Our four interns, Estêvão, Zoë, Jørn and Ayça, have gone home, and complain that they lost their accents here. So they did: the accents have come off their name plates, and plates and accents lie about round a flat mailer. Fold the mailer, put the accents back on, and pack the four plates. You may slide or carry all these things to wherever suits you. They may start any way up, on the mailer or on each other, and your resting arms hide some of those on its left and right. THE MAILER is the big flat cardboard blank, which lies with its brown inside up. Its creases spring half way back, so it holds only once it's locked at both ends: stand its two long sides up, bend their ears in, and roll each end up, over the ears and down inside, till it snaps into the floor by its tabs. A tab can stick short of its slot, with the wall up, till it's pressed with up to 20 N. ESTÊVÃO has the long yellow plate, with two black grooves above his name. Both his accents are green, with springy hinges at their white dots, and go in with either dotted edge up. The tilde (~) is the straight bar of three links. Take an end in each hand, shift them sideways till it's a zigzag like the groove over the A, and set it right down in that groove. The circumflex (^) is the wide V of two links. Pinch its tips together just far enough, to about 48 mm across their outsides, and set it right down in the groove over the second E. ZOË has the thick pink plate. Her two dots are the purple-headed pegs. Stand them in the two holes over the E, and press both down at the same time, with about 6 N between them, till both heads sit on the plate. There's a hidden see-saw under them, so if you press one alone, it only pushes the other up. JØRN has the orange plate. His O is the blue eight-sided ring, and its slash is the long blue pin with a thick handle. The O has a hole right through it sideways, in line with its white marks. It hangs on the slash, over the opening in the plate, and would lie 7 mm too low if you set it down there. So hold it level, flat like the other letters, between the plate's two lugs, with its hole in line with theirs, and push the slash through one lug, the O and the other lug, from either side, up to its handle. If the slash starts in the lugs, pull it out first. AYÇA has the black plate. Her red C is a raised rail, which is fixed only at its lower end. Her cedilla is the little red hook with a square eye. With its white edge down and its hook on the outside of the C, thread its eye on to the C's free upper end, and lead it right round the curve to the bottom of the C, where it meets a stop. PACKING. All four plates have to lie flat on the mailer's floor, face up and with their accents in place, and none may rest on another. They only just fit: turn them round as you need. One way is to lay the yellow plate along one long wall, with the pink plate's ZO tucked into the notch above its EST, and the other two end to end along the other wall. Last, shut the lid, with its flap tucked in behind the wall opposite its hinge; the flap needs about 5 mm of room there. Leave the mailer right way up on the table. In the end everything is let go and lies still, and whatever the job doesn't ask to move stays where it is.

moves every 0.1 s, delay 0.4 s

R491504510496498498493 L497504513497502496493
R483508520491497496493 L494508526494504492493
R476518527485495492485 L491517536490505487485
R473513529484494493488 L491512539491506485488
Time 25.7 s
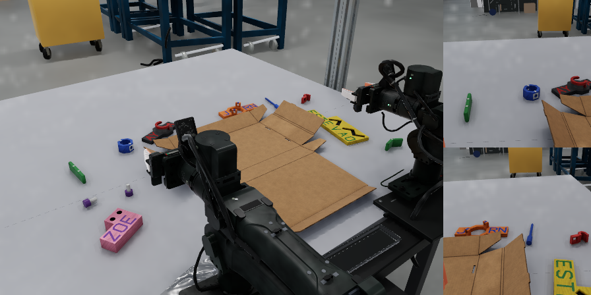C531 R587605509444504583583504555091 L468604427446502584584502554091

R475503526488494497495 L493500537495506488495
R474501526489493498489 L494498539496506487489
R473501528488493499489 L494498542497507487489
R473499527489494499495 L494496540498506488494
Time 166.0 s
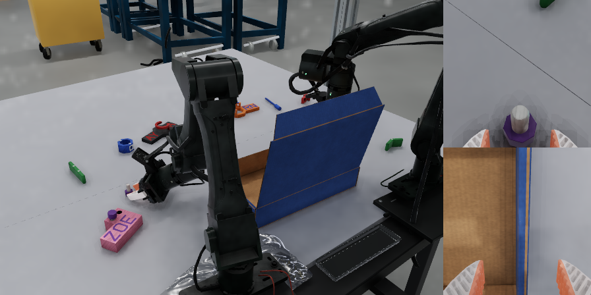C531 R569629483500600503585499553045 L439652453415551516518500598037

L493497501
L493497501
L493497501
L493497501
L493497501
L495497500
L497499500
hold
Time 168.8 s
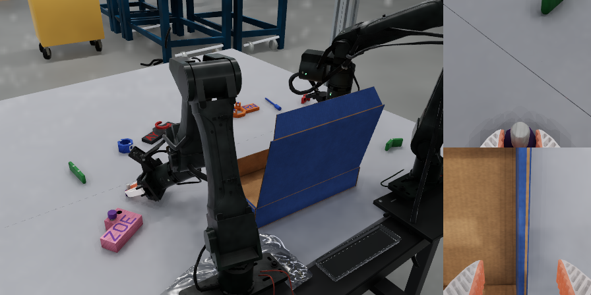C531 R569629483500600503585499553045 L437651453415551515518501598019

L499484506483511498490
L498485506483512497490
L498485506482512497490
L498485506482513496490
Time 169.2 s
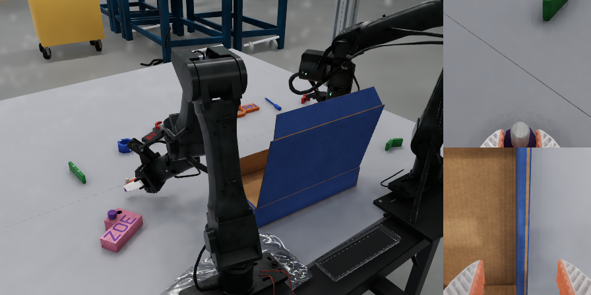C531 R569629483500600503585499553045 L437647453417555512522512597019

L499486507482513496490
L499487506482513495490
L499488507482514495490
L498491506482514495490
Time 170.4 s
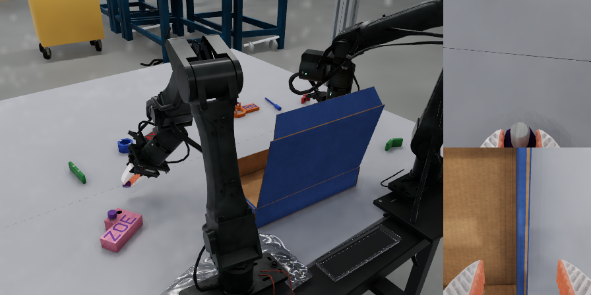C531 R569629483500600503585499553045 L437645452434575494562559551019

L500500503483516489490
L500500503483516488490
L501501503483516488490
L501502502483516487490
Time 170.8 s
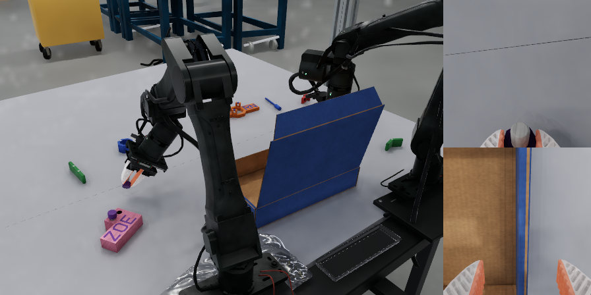C531 R569629483500600503585499553045 L437645452442580486575560528019

L501501502484516487490
L501502502484516486490
L501502502484516486490
L501502502485516485490
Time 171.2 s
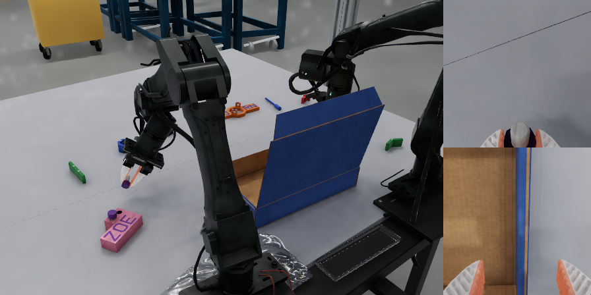C531 R569629483500600503585499553045 L437645452450584478585552505019

L501502502485516485490
L501502502486515484490
L501503502486515484490
L502503501487515483490
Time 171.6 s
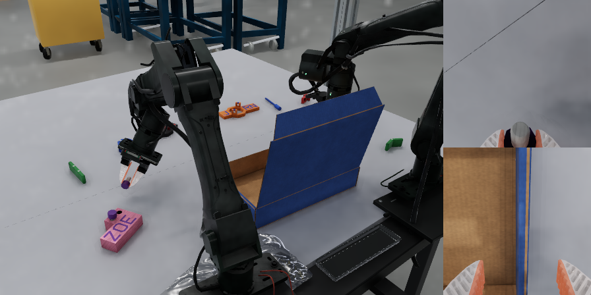C531 R569629483500600503585499553045 L437645452458586471591540485019

L502503501488515482490
L502503501491513485490
L502503502494510488490
L503502501496506492490
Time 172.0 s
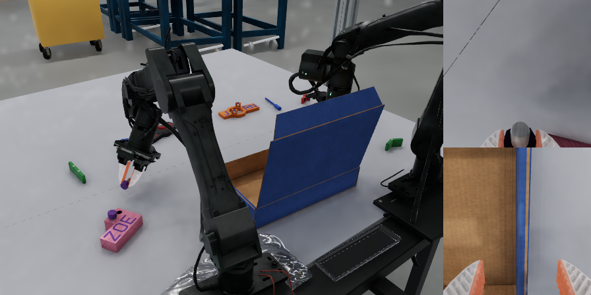C531 R569629483500600503585499553045 L437645451468586460592517464019

L503501501498503495490
L502501500499501497490
L502501499
L502501499
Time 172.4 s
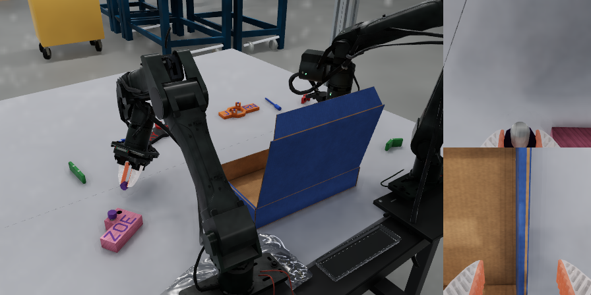C531 R569629483500600503585499553045 L437646452474586457589503454019

L502501499
L503501499
L503501499
L503501499
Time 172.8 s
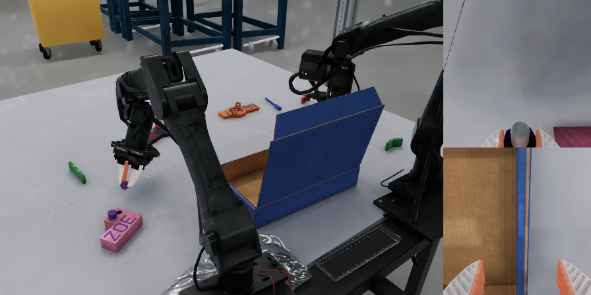C531 R569629483500600503585499553045 L437646452475587457588501452019

L503501499
L503501499
L503501499
L503501499
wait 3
L500503501
L500508501
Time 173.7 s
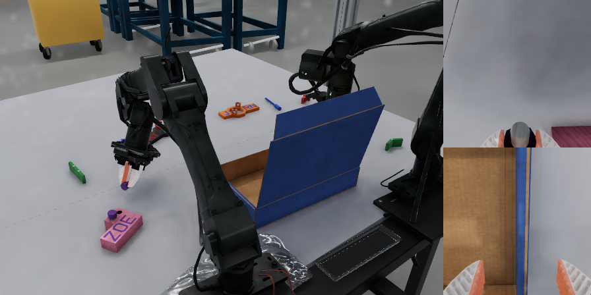C531 R569629483500600503585499553045 L437646452476587456588500453019

L500511501
L501511500
L501510499
L502511498
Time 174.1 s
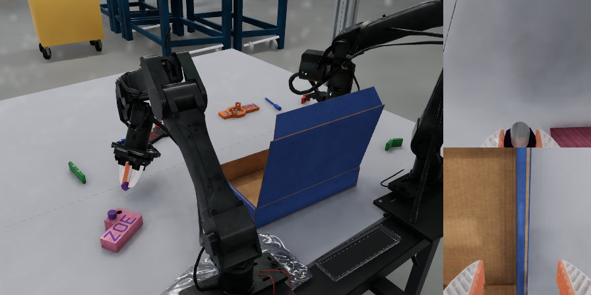C531 R569629483500600503585499553045 L437646452477587456588499453019

L503513496
L504514495
L504511495
L504509495
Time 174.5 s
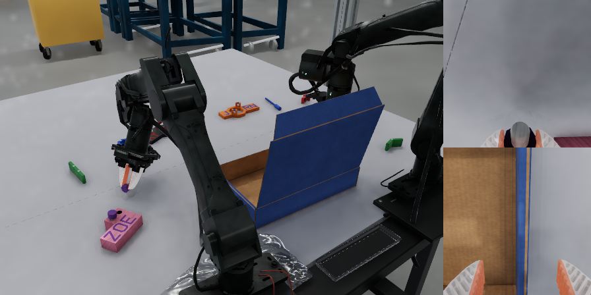C531 R569629483500600503585499553045 L437648453476587457588500453019

L504507495
L504506496
L504506495
L504505495
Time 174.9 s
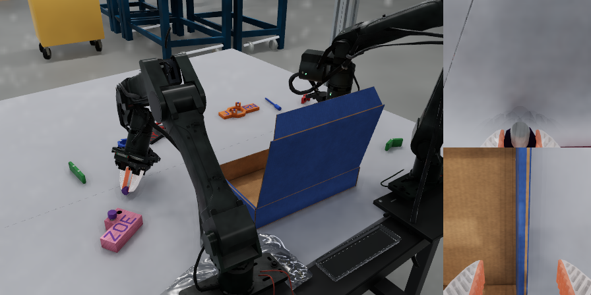C531 R569629483500600503585499553045 L437650453476587456588500453019

L504505495
L504505496
L504505496
L503505496
L503505496
L503505496
L503505496
L503505496499501500514
L503505495499500500514
L503505494498500500510
L503503495
L502491503501501501500
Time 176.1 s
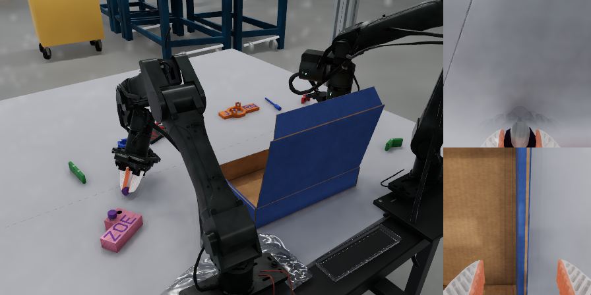C531 R569629483500600503585499553045 L437651453476587457588500453021

L501480510504502503500
L501472511504501503500
L502466511504501503500
L503464510505501503500
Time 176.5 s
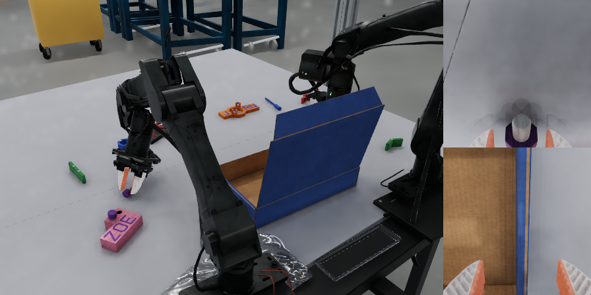C531 R569629483500600503585499553045 L437651453476587457588500453031

L504463510505501502500
L502467508509499497500
L499471507513497493500
L500479502515497488500
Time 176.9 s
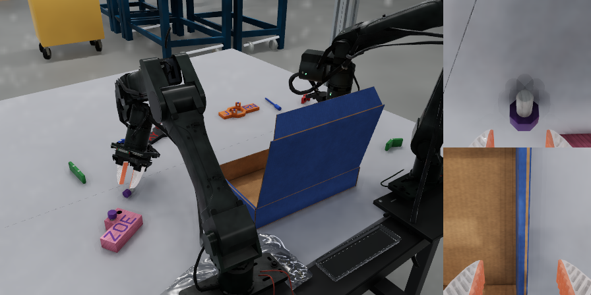C531 R569629483500600503585499553045 L437646453477587456588500453032

L498483498516496485500
L498485497518497483500
L501488498520498483500
L504490498521499483506
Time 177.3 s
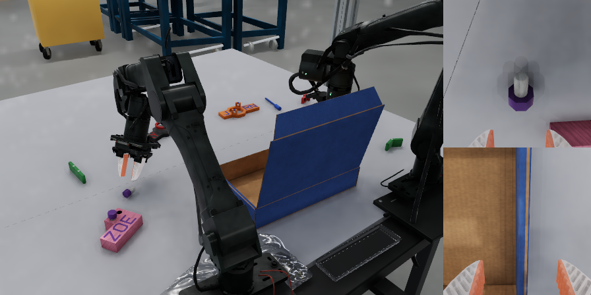C531 R569629483500600503585499553045 L437642455483590459589496454032

L507491497520499482506
L508491497521500483500
L507492498522500484500
L507491498524500486500
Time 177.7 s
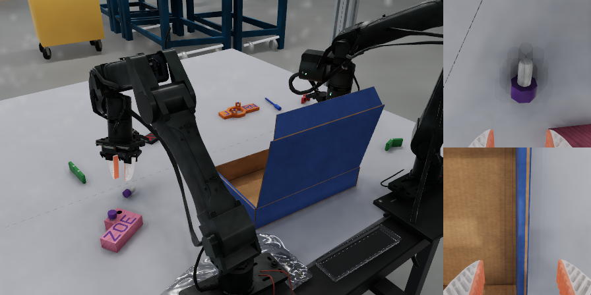C531 R569629483500600503585499553045 L435641452500596473590488459033

L507490499525500487500
L507488499526501488500
L506486501527501490500
L506486502528501492500
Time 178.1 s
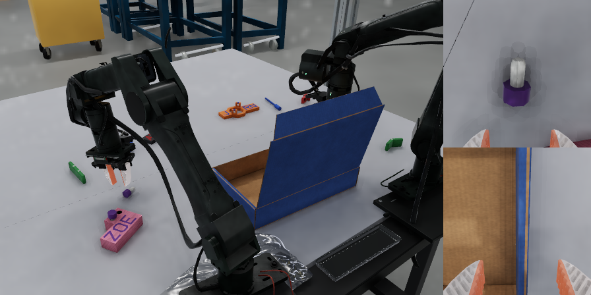C531 R569629483500600503585499553045 L434644449519598494589480459037

L506486502528501493500
L506487502528501494500
L505488502529501495500
L505488502528501497500
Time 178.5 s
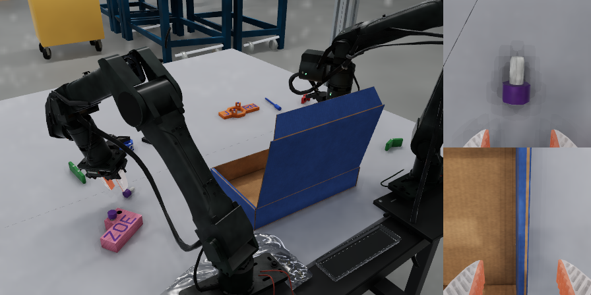C531 R569629483500600503585499553045 L433645447529595514588479457037

L505488502527501499500
L506486503522501500500
L506485503520501500500
L505485503519501501500
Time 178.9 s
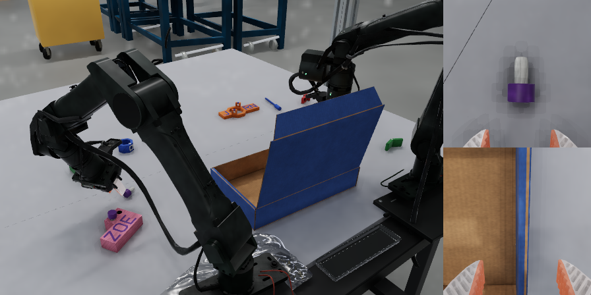C531 R569629483500600503585499553045 L432647445534585540588486455037

L505485503515501501500
L505484503510501501500
L505484504507501502500
L504485503506501502500
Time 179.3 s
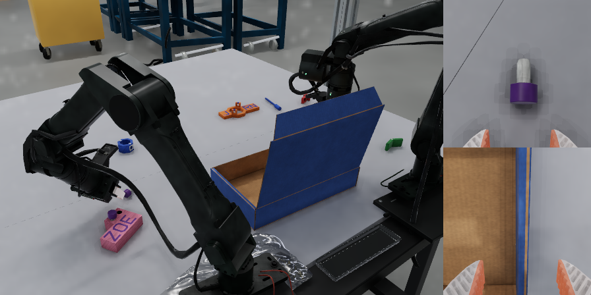C531 R569629483500600503585499553045 L432648445534576555588494454037

L504486502505501502500
L504486501505501502500
L504486501504501502500
L504486501504500502500
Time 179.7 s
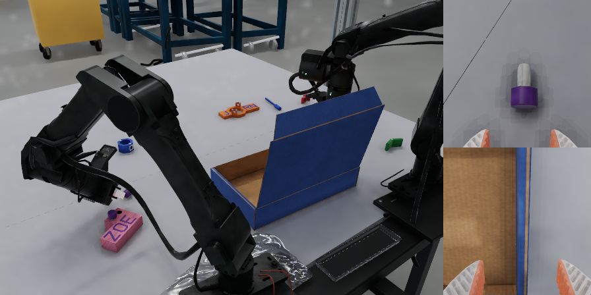C531 R569629483500600503585499553045 L432648446535573559588496453037

L503486501504500502500
L504486501504500502500
L503486501504500502500
L504487501504500502500
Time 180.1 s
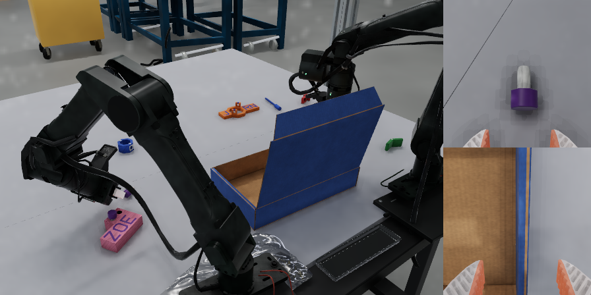C531 R569629483500600503585499553045 L432647446535572560588496453037

L503487501504500502500
L503486501504500502500
L505481501506500502500
L507475501507501503500
L506476501507501503500
L504479501506500503500
L504488501504500501500
L504494500502500500500
L503496501
L503499501501500500500
L503498501
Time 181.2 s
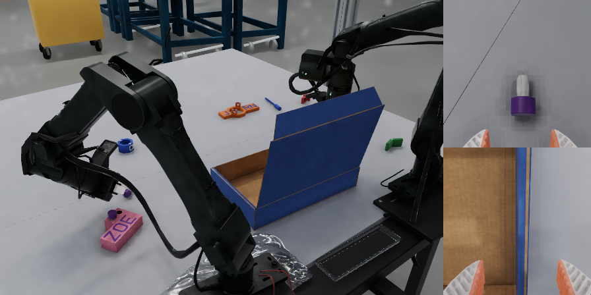C531 R569629483500600503585499553045 L433644446534571562588499452037

L503498501
L502498501
L503498501
L503498501
L503498501
L503498501
L502498501
L503498500
L503498500
L503498500
L503498500
L503498500
L504499501
L504501502
L505502504
L507504506
L508506508
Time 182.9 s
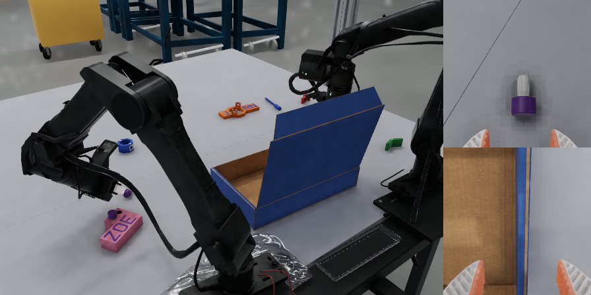C531 R569629483500600503585499553045 L433645446534571562588500452037

L510507509
L510508510
L511510509
L510510508499499497500
